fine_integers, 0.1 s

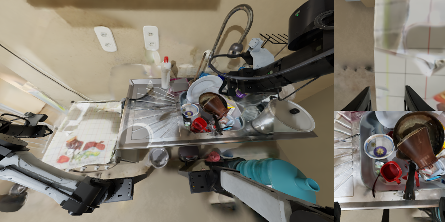R 277 -274 318, 46 1 -89, 0 -100 -1, 98. L 309 701 -35, 28 13 -95, 3 -99 -13, 35. Camera 62 -10 550, 52 -7 -85, -8 -100 3
27699,-27357,31758,-30406,58,-7424,9820,30919,70098,-3476,-29779,-170,-4250,3451

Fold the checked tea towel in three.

27698,-27357,31759,-30405,59,-7424,9820,30205,71031,-7139,-30261,36,-3858,3434
